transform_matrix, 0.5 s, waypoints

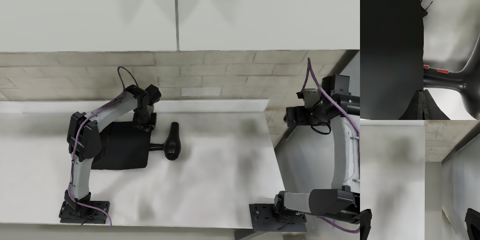R 275 -440 313, 46 0 -89, 2 -100 1, 90. L 344 162 125, 0 0 -100, -2 -100 0, 0. Camera -173 -25 952, 57 3 -82, 2 -100 -2
right matrix: 0.886 0.022 0.464 0.275 0.025 -1.000 -0.001 -0.440 0.464 0.012 -0.886 0.313; gripper: 0.090
left matrix: 1.000 -0.016 -0.004 0.344 -0.016 -1.000 -0.005 0.162 -0.004 0.005 -1.000 0.125; gripper: 0.000

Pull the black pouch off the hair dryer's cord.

left matrix: 1.000 0.004 -0.012 0.341 0.004 -1.000 0.003 0.146 -0.012 -0.003 -1.000 0.124
